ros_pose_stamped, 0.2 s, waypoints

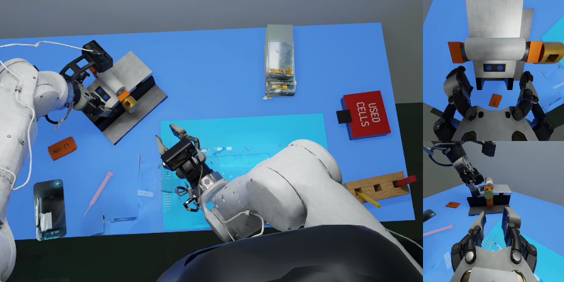R 459 86 108, 88 47 -6, 48 -88 0, 36. L 589 235 81, 23 -33 -92, -83 -56 0, 105. Camera 191 26 1005, 25 -5 -97, -19 -98 0
right_pose: {position: {x: 0.4590, y: 0.0864, z: 0.1078}, orientation: {x: -0.704, y: -0.178, z: -0.666, w: 0.168}}
right_gripper: {position: 0.0355}
left_pose: {position: {x: 0.5886, y: 0.2349, z: 0.0806}, orientation: {x: 0.866, y: -0.457, z: 0.182, w: 0.097}}
left_gripper: {position: 0.1049}

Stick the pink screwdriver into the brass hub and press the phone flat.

right_pose: {position: {x: 0.4588, y: 0.0866, z: 0.1077}, orientation: {x: -0.704, y: -0.178, z: -0.666, w: 0.169}}
right_gripper: {position: 0.0353}
left_pose: {position: {x: 0.5734, y: 0.2492, z: 0.1009}, orientation: {x: 0.868, y: -0.453, z: 0.176, w: 0.098}}
left_gripper: {position: 0.1011}
